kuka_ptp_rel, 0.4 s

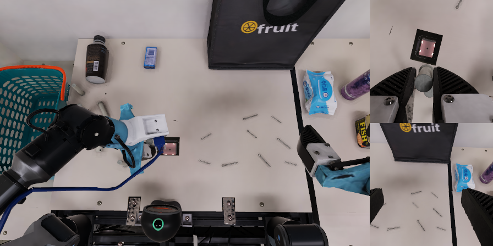R joints 1 40 -68 0 71 0, 199 -282 332, 77 2 -64, 4 -100 2, 96. L joints -36 83 -58 -14 57 50, 225 76 114, 9 -31 -95, -98 -22 -2, 19. Camera 107 -24 691, 29 1 -96, 1 -100 -1

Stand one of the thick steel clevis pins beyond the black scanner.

L: PTP_REL {A1 -6.46, A2 4.77, A3 0.59, A4 -2.81, A5 -4.48, A6 3.28}
L: GRIP(0.0)
